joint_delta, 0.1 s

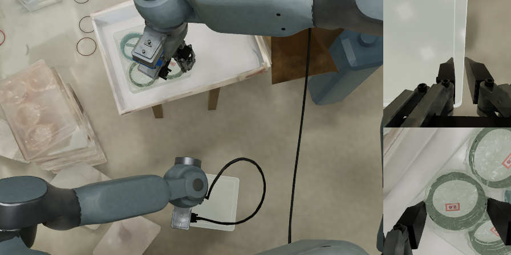R joints 39 76 -90 78 22 -11 -66, 508 -17 355, 0 0 -100, 70 71 0, 63. L joints 12 -69 85 -89 57 -19 56, 245 29 38, 0 0 -100, 40 92 0, 13. Camera 139 45 1330, 22 -6 -97, -29 -96 0

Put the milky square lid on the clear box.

R484497513497481495494490 L500500500500500500500487
